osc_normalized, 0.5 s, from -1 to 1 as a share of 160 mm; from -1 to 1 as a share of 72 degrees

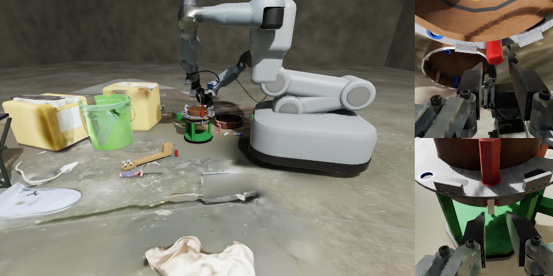R 396 -187 164, 8 89 -44, 100 -8 1, 22. L 398 -139 244, -12 -48 -87, 96 -27 1, 26. Camera 43 1275 603, 20 -89 -40, -98 -22 0

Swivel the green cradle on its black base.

[0.386, -0.332, 0.108, -0.109, 0.121, -0.359, 0.86, 0.096, 0.579, 0.119, -0.001, 0.001, 0.043, 0.19]
